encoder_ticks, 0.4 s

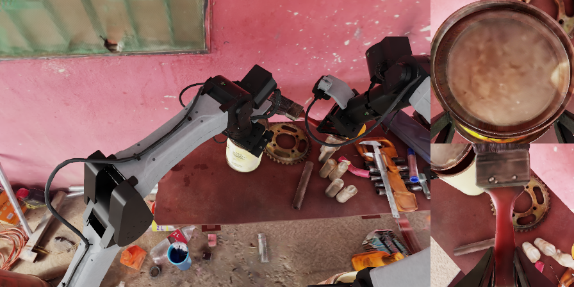R joints -2 94 90 -68 -21 -47, 359 -266 203, 30 34 -89, 75 -67 -1, 20. L joints -47 135 135 -68 -4 -7, 377 -78 142, 31 -22 -93, -63 -77 -2, 94. Camera -2 17 693, 55 -3 -83, -6 -100 0
2020,3116,3069,1273,1814,1509,20,1511,3580,3580,1272,2003,1972,94

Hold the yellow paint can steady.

2020,3116,3068,1273,1814,1509,9,1514,3565,3564,1272,2013,1967,93
